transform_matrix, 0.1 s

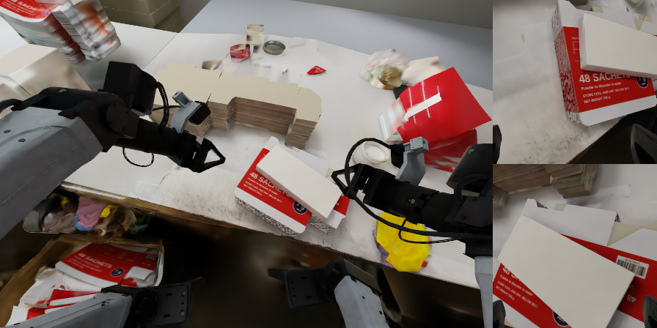R 205 -273 208, 67 16 -73, -20 -90 -38, 98. L 312 57 203, 20 -67 -71, -68 -62 40, 98. Camera 68 1 551, 50 -9 -86, -10 -99 5
right matrix: 0.717 -0.203 0.667 0.205 -0.402 -0.902 0.158 -0.273 0.569 -0.382 -0.728 0.208; gripper: 0.098
left matrix: 0.709 -0.677 0.196 0.312 -0.406 -0.619 -0.672 0.057 0.577 0.397 -0.714 0.203; gripper: 0.098

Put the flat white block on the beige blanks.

right matrix: 0.655 -0.167 0.737 0.196 -0.469 -0.854 0.223 -0.264 0.592 -0.492 -0.638 0.198
left matrix: 0.585 -0.809 0.054 0.321 -0.439 -0.372 -0.818 -0.003 0.682 0.455 -0.573 0.191
